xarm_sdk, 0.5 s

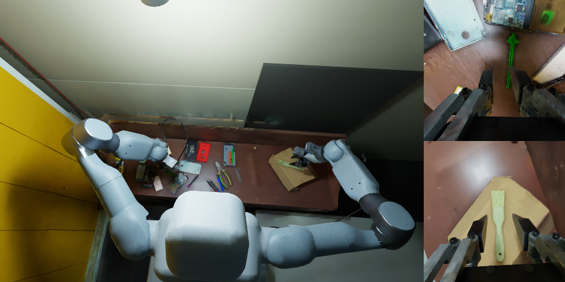R 407 -419 125, 10 33 -94, 96 -30 0, 38. L 347 254 51, -2 -2 -100, -87 50 0, 21. Camera 35 -7 1331, 36 2 -93, 6 -100 0
right.set_servo_cartesian([407.3, -419.1, 124.5, -179.9, -20.4, 72.8])
right.set_gripper_position(317)
left.set_servo_cartesian([347.0, 253.7, 51.4, 179.8, -1.4, -119.7])
left.set_gripper_position(179)

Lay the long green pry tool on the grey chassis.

right.set_servo_cartesian([407.3, -419.1, 124.5, -179.9, -20.3, 72.8])
right.set_gripper_position(321)
left.set_servo_cartesian([339.0, 267.6, 42.6, 180.2, 0.0, -122.1])
left.set_gripper_position(181)
